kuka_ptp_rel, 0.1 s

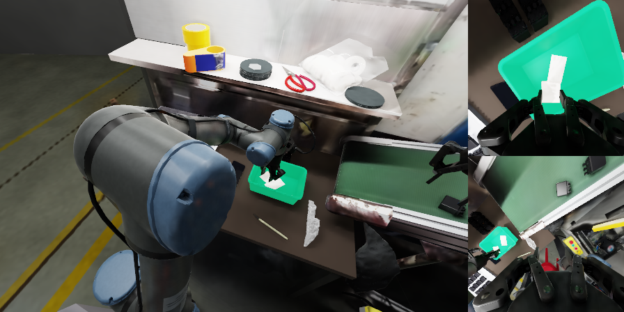R joints -80 -74 -94 -103 90 49, 378 -370 404, 0 0 -100, -65 -76 0, 60. L joints -105 -109 -105 -55 90 15, 512 29 89, 1 0 -100, -51 -86 -1, 40. Camera -6 20 778, 63 19 -75, 33 -94 3

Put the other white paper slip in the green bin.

R: GRIP(59.9)
L: PTP_REL {A1 -0.33, A2 -1.22, A3 0.25, A4 0.97, A5 0.00, A6 -0.33}
L: GRIP(0.4)
